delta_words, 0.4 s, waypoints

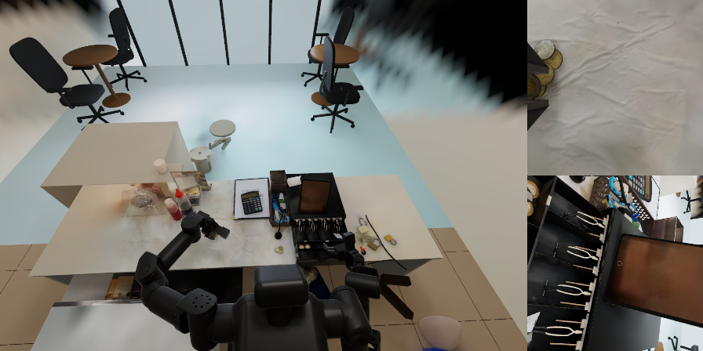R 351 1080 467, -26 55 80, 95 -1 31, 107. L -285 1198 549, 4 100 6, -45 7 -89, 25. Camera 1243, 0 77 64, 100 0 0

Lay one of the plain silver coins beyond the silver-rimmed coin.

L right 46 down 6 tipnear 2 ccw 15 close 5
